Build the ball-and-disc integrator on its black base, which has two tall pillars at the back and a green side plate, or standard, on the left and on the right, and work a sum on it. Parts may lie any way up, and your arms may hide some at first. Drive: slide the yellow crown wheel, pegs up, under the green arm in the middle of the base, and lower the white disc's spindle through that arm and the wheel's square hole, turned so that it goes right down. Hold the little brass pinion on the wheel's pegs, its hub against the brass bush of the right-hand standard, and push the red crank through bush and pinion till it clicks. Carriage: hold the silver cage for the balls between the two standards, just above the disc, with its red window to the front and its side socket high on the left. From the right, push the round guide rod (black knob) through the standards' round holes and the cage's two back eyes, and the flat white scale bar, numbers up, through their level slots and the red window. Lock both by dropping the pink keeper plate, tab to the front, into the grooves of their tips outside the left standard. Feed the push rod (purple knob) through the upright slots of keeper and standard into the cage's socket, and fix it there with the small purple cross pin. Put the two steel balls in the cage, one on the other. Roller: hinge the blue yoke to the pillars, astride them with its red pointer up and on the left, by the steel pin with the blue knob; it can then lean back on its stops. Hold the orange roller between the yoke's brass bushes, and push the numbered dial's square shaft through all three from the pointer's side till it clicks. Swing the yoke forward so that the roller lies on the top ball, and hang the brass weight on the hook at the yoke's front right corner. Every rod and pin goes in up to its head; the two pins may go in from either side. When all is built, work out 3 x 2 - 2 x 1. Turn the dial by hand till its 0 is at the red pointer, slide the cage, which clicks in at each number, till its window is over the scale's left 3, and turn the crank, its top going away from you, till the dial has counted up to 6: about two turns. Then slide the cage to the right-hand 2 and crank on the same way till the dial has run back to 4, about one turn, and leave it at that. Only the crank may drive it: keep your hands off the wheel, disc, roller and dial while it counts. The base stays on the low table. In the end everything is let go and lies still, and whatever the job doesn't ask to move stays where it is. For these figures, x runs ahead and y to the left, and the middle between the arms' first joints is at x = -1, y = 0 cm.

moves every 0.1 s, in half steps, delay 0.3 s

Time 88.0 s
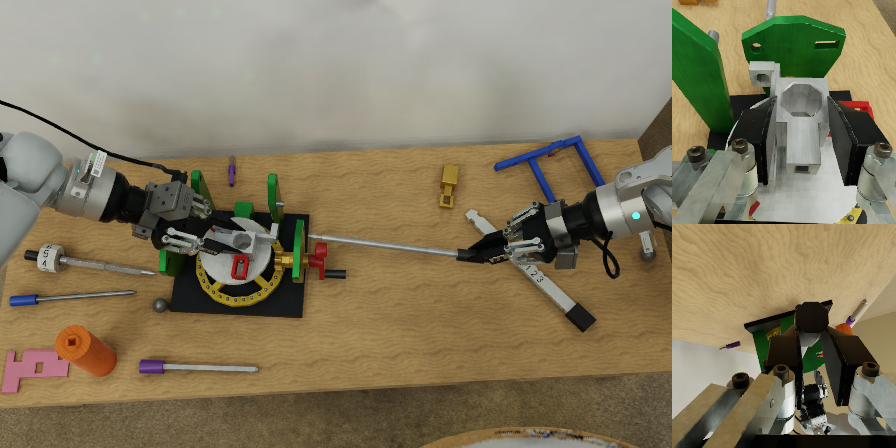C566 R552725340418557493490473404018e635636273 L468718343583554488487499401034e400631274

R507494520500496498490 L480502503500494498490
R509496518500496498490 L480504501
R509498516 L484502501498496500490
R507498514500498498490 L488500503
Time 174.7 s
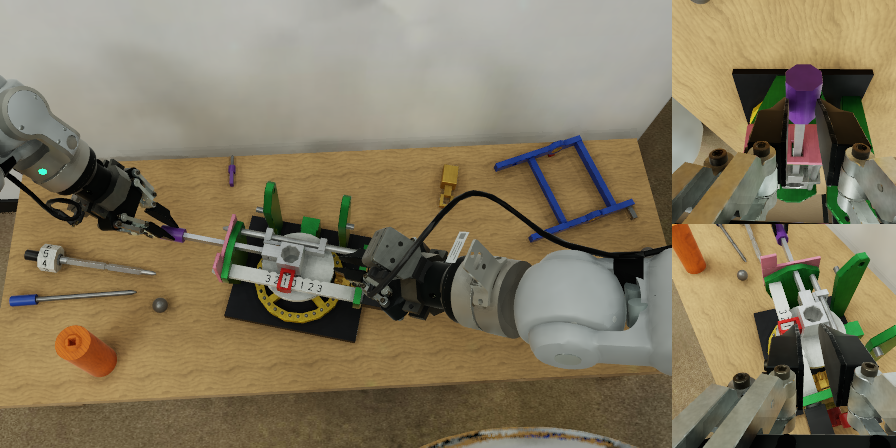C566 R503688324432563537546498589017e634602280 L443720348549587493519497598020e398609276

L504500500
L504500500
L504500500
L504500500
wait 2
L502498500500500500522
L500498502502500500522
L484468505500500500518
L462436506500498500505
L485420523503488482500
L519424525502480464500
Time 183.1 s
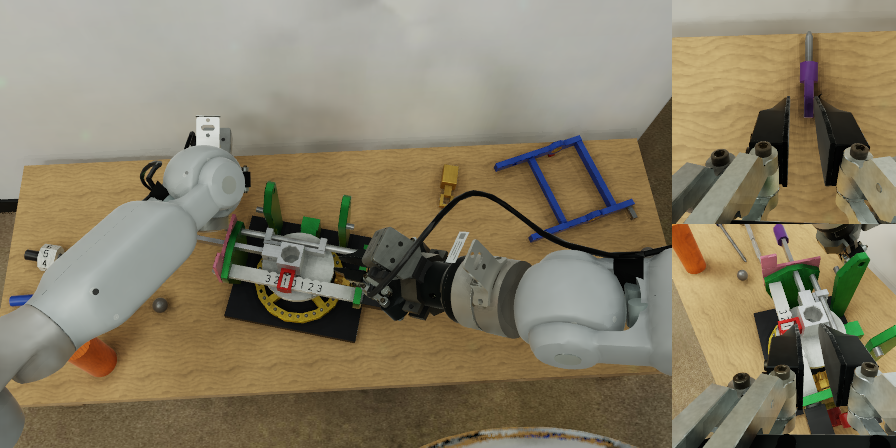C566 R503688324432563537546498589017e634602280 L457744385496587549600503503018e414655274

hold
hold
hold
L502504502
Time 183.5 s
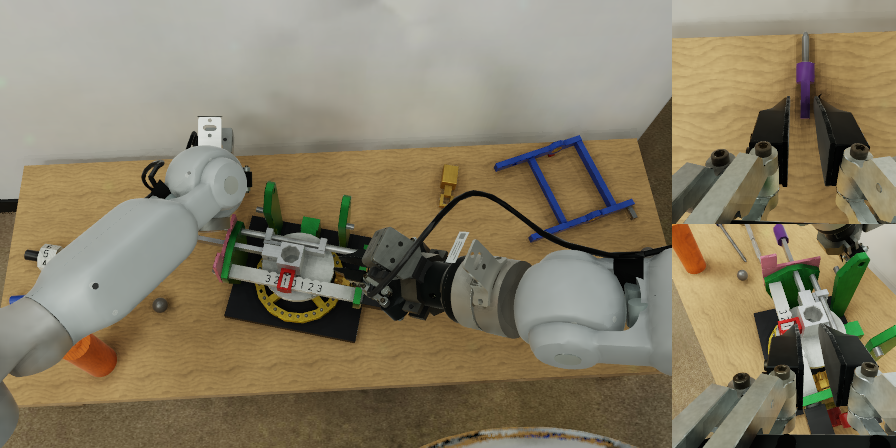C566 R503688324432563537546498589017e634602280 L458744385496587549600503503018e414653275

L502510506
L500510504
L502510502e499484512
L502510502e499480514
L496508502
L498510500
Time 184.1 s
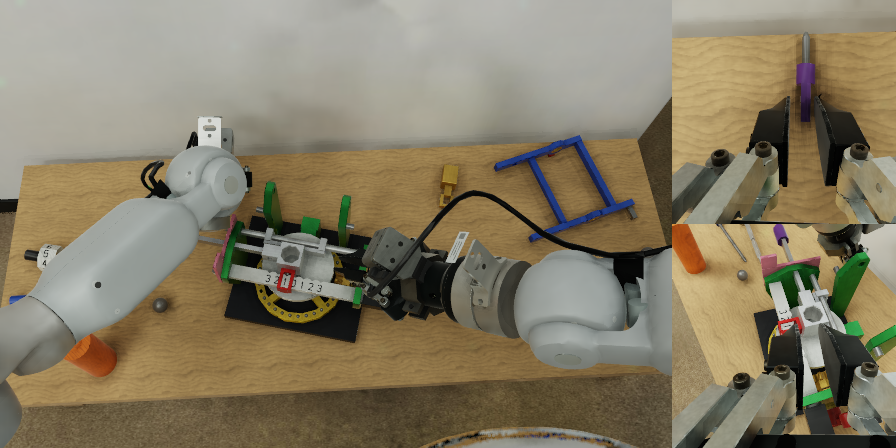C566 R503688324432563537546498589017e634602280 L458746385497587549600502503018e414652276

L502508500
L504504500e502492506
L504504498e500492504
L500500500
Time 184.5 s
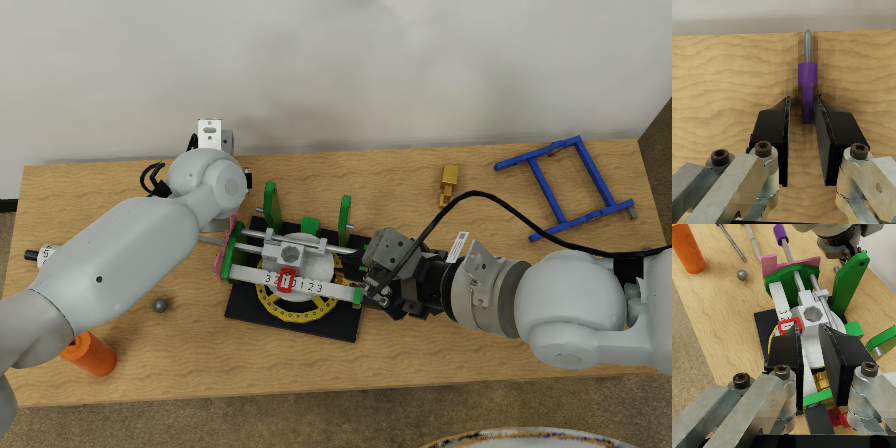C566 R503688324432563537546498589017e634602280 L457747386496587549600503503018e414650277

hold
hold
hold
hold
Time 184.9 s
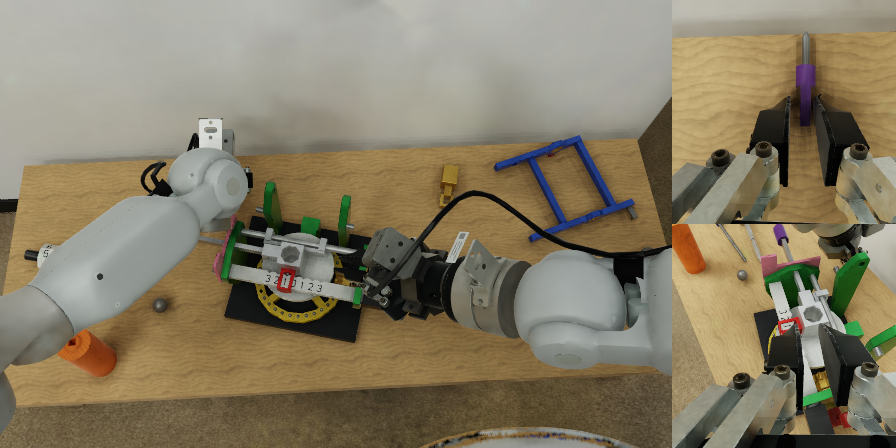C566 R503688324432563537546498589017e634602280 L457747386496587549600503503018e414650278

L502502498500500500482
L502502498500500500482
L502500500500500500491
hold
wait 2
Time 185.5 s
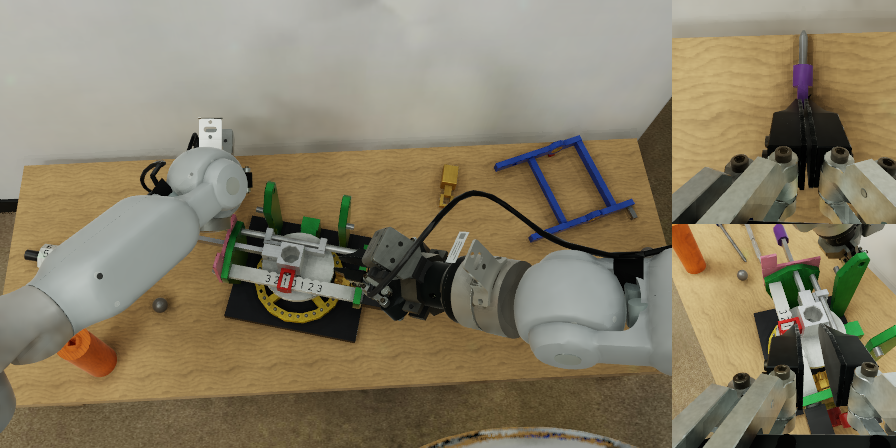C566 R503688324432563537546498589017e634602280 L457747386496587549600503503005e414649278

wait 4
L500472498
L500444498
L508414490500502496496
L515402477500504494496
L526398453498508490496e443444477
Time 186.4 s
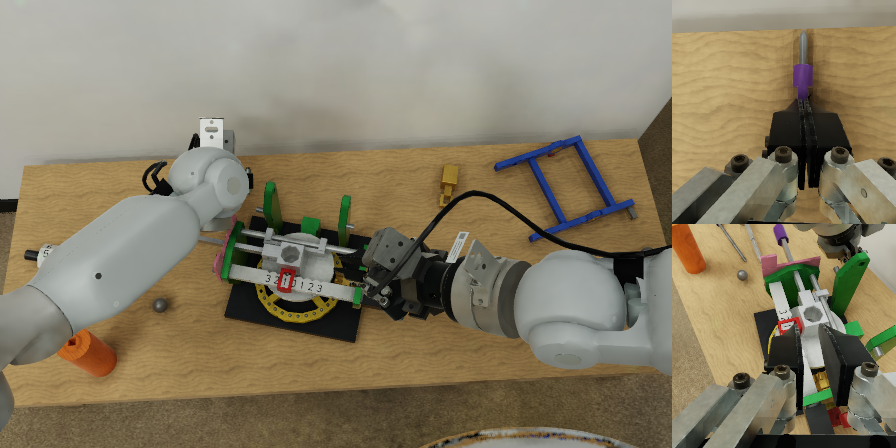C566 R503688324432563537546498589017e634602280 L458745385496588548600503503005e413648278

L535396438497510486496e439436471
L534400428499512488496
L536410416499514486496
L541420406499514484496
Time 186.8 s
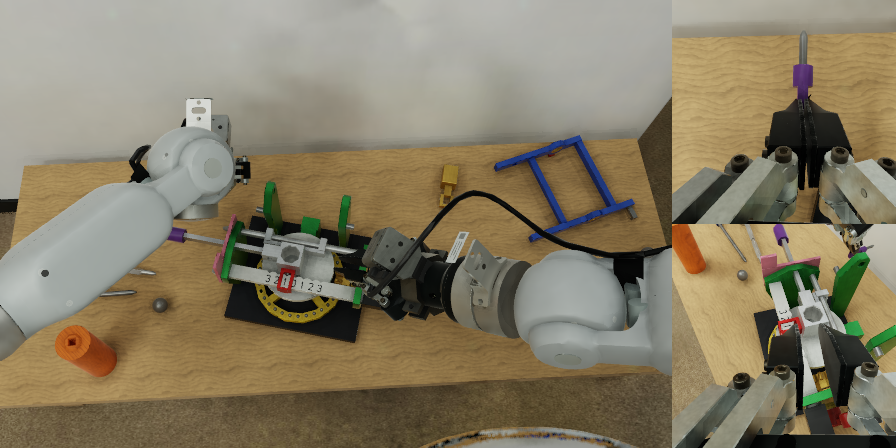C566 R503688324432563537546498589017e634602280 L461726378502589546600497500005e404640274

L537422404501512486496e449452445
L537444394501514486496e449456437
L534462386501516484496
L526502377501512486496
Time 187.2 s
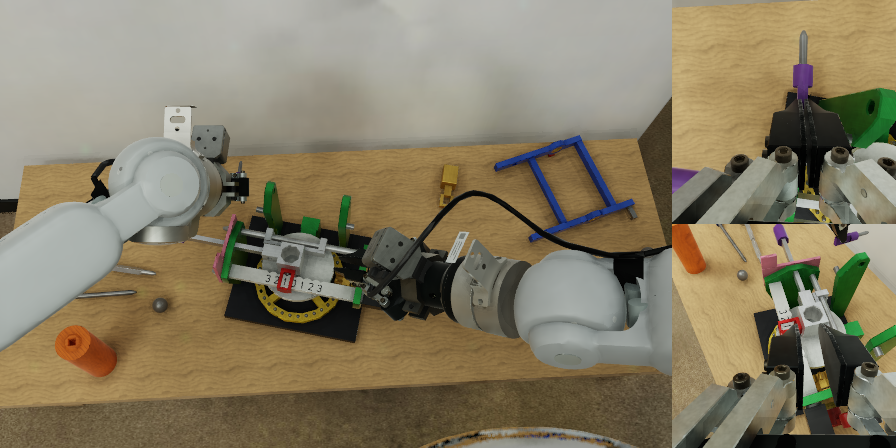C566 R503688324432563537546498589017e634602280 L469707358517589543599485492005e392631262

L522528377501510488496
L519562389498510490496
L510580410500508494496
L504572450
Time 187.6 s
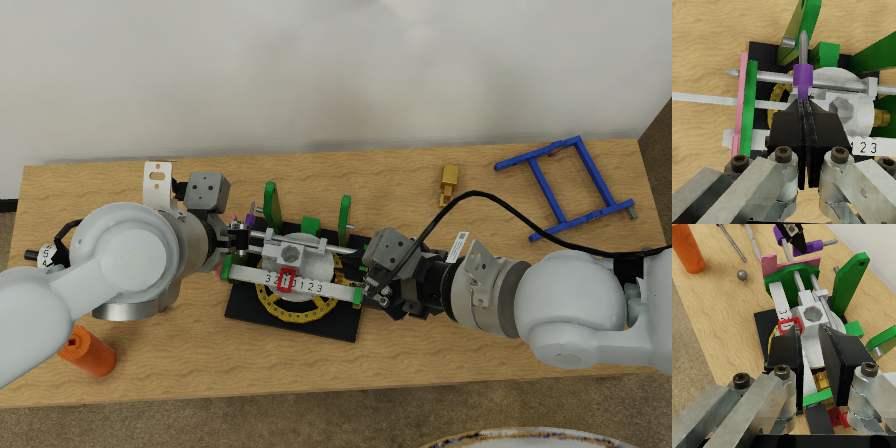C566 R503688324432563537546498589017e634602280 L474704338528586544596477484005e384626250

L503554482
L502528510
L500520506
L500508506
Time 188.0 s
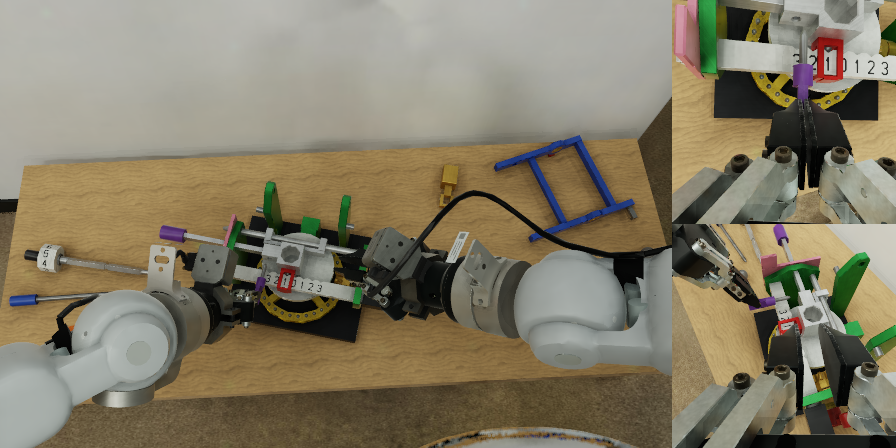C566 R503688324432563537546498589017e634602280 L476717324533584542594473480005e381628241

hold
hold
hold
hold
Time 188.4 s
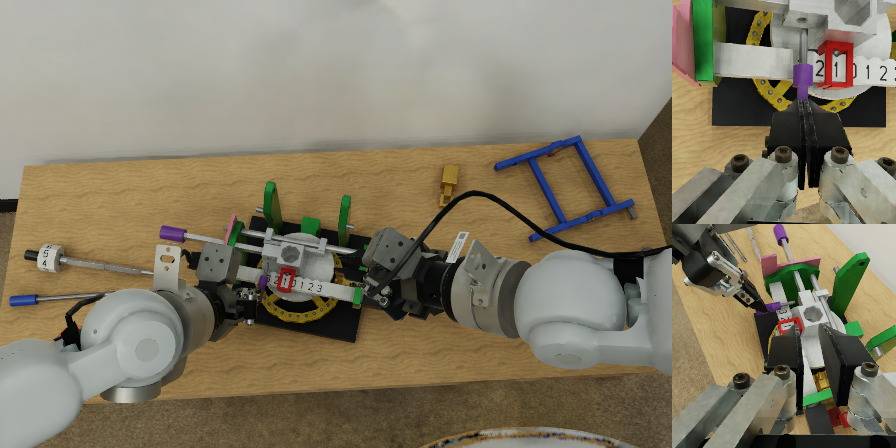C566 R503688324432563537546498589017e634602280 L476720326533584542594473480005e382629243

L500502502498500498496
L502502504
L500502506496502500496
L502500506
L500496510
L502496504
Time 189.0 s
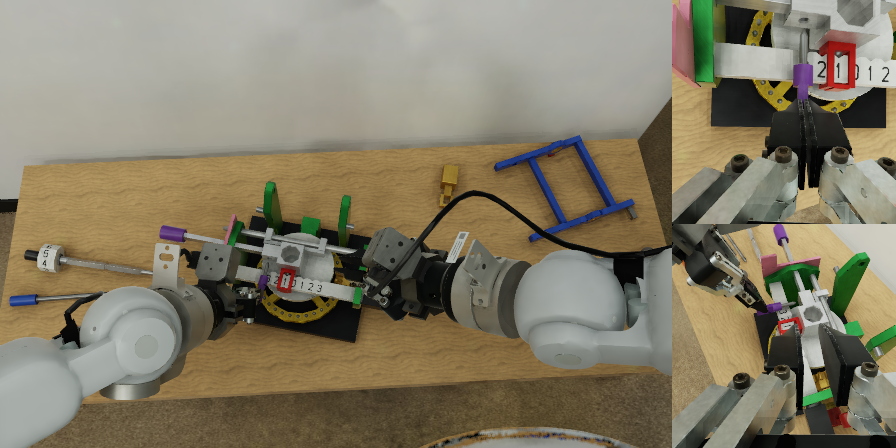C566 R503688324432563537546498589017e634602280 L477722325534585540594472480005e382629243

L502496502
L502496502
L502496502
hold
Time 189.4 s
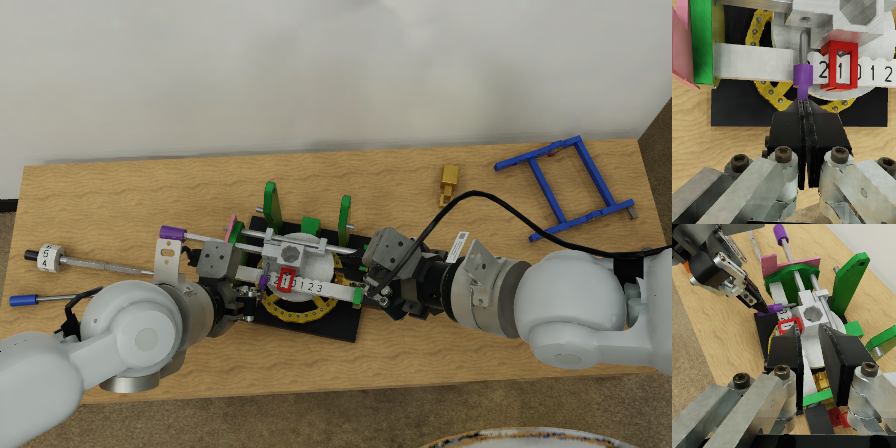C566 R503688324432563537546498589017e634602280 L476721326534585540594472480005e382630244

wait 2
L500498504500500498496
L502498508
L497498512
L499498512
L499498512
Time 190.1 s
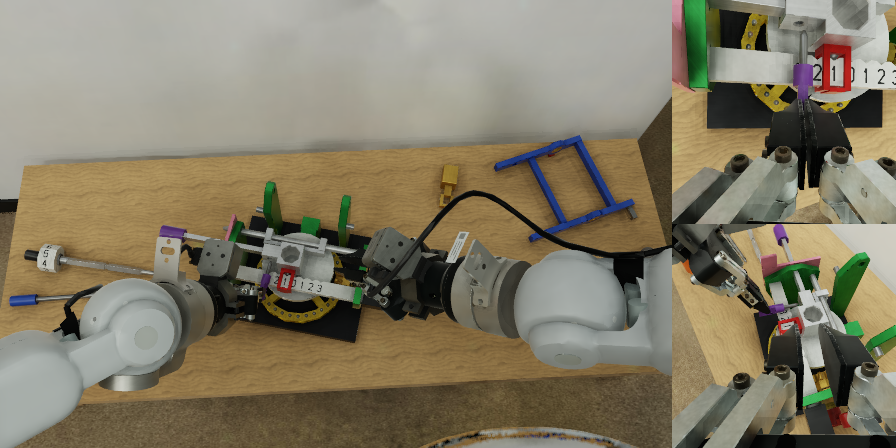C566 R503688324432563537546498589017e634602280 L477721327535585540593471480005e383630244

L501498514
L501498514
L503498514
L503498512
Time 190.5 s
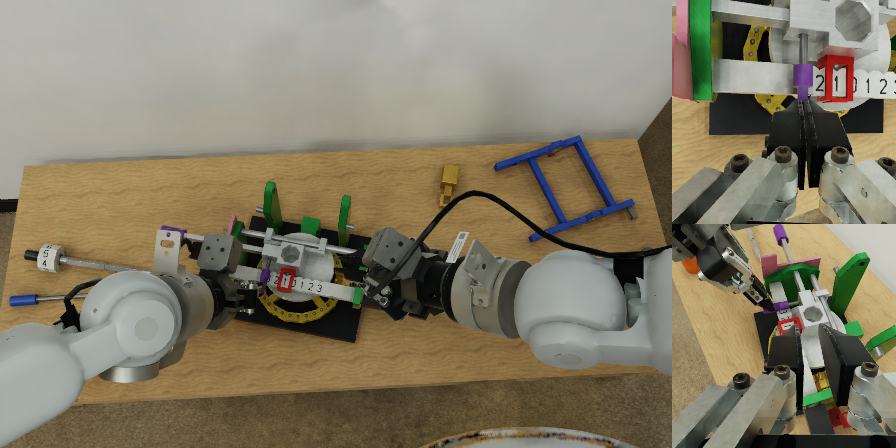C566 R503688324432563537546498589017e634602280 L477721329535585539594471480005e383630245

L501498512e503490512
L501498514e503488514
L503498514
L503498514
